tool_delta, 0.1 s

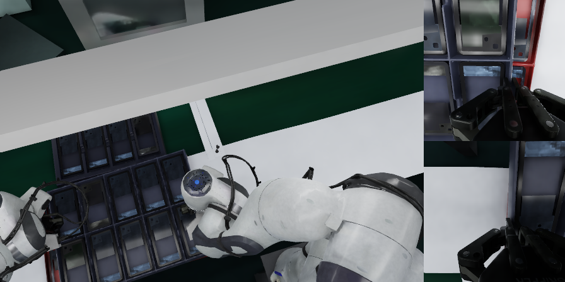R -31 1133 213, 1 100 1, -96 2 -29, 8. L -505 1143 144, 3 100 -4, -95 2 -32, 8. Camera 1213, 0 93 37, 100 0 0

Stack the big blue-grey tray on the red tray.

R505533518498501503492 L487528504498494506492
